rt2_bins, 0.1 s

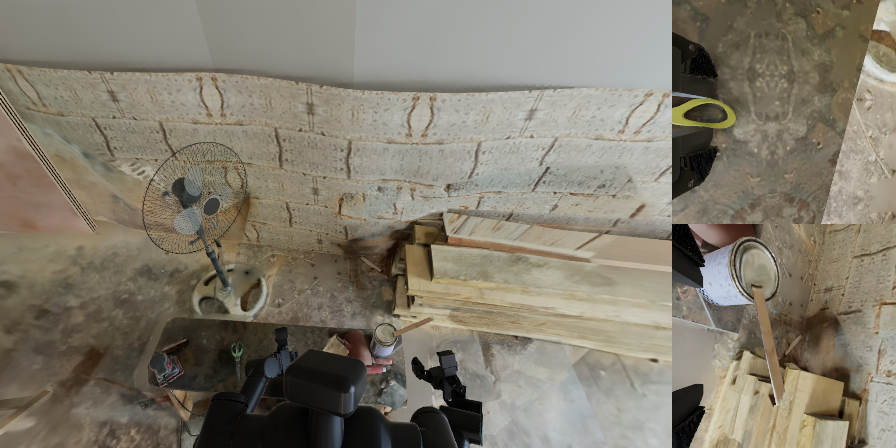R 375 -344 217, 79 20 -58, 25 -97 2, 82. L 403 230 13, 40 12 -91, 28 -96 0, 27. Camera -101 -29 1443, 68 4 -73, 6 -100 0

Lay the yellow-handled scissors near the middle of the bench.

0 128 128 128 128 128 128 0 128 128 128 128 128 128 255
